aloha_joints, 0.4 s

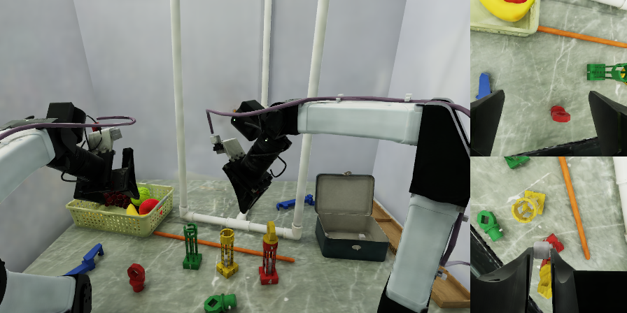R joints 50 90 85 -55 -5 -5, 220 -18 196, 26 45 -86, 84 -54 -2, 15. L joints 10 48 55 -52 21 3, 226 290 213, 72 -22 -66, -10 -97 21, 89. Camera -321 -11 520, 94 3 -35, 3 -100 0
[0.170, 0.845, 0.956, -0.913, 0.358, 0.055, 1.00, 0.879, 1.572, 1.492, -0.963, -0.088, -0.083, 0.17]

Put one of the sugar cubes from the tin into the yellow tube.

[0.170, 0.845, 0.956, -0.913, 0.358, 0.055, 1.00, 0.972, 1.706, 1.584, -0.944, -0.009, 0.006, 0.00]
